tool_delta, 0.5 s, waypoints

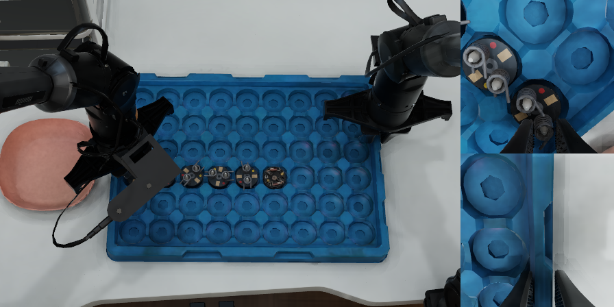R 203 940 449, 0 100 1, 100 0 -1, 12. L -137 932 394, 0 100 1, -73 1 -69, 13. Camera 970, 0 91 40, 100 0 0

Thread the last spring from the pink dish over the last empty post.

R500500500500500500488 L499500484500500499506
